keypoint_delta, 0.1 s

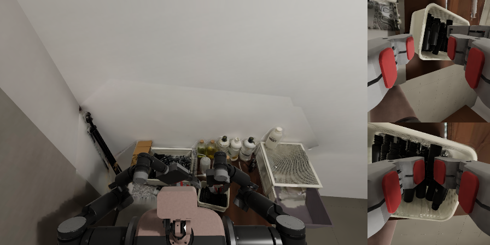R 198 1137 459, 10 99 0, 99 -10 -2, 19. L 38 1041 446, 56 83 1, 83 -56 -2, 62. Camera 1223, -2 73 69, 100 2 0

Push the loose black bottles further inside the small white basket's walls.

R500500500495500500504499500 L500500500504497500496503500
